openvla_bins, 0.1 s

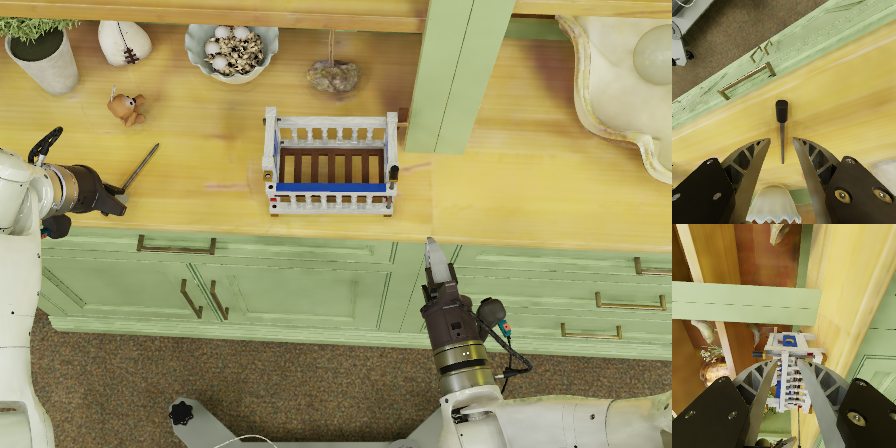R 139 34 1029, -18 -90 40, 4 40 92, 22. L -361 -55 1136, 24 -4 97, -87 -46 20, 25. Camera 1048, 0 -40 -92

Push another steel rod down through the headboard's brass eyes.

128 128 128 128 128 128 73 128 128 129 128 128 128 84
